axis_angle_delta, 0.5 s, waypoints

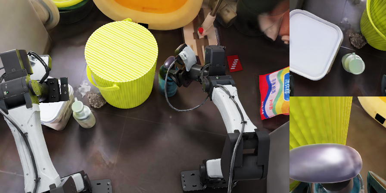R 385 -135 199, 59 63 -50, 72 -70 -3, 66. L 275 273 308, 47 -2 -88, -2 -100 1, 98. Camera -102 19 1032, 41 -4 -91, -10 -100 0

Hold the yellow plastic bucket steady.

right position: 0.3 0.2 -0.3; rotation: -0.57 0.08 -0.82 1.4; gripper: 6.6
